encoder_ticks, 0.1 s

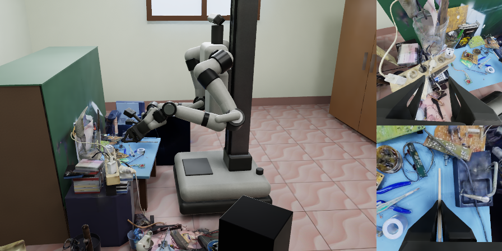R joints 22 -6 8 -110 -9 61 -1, 464 -235 30, 45 -11 -89, -23 -97 1, 6. L joints 28 42 22 -143 28 52 -23, 480 247 241, 72 -33 -61, -42 -91 0, 50. Torso joints 249. Base. Camera 374 1709 830, -11 -93 -34, -99 12 0
2298,1981,2140,799,1942,2747,2039,6,2364,2527,2300,424,2363,2636,1787,50,249,0,0,2048

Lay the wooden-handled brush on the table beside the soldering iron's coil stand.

2298,1981,2142,811,1942,2738,2039,0,2364,2527,2300,424,2363,2636,1787,52,249,0,0,2048
